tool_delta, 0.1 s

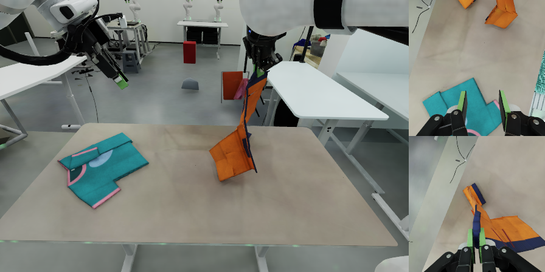R 164 187 559, 20 88 42, 51 28 -82, 12. L -232 226 537, 47 88 8, 32 -9 -94, 45. Camera 578, 2 61 79, 100 -3 0

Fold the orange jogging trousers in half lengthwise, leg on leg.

R501491473500505504488 L518500494495501506501
